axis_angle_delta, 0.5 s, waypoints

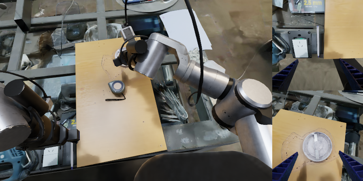R 606 56 72, 66 29 -69, 41 -91 1, 102. L 229 289 101, 0 0 -100, 12 -99 0, 103. Camera 134 45 668, 44 -2 -90, -5 -100 0

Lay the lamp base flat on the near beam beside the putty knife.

right position: 1.2 1.0 -5.3; rotation: -0.38 0.87 0.33 0.2; gripper: 10.3
left position: 0.0 0.0 0.0; rotation: -0.07 -0.56 0.83 0.1; gripper: 10.3
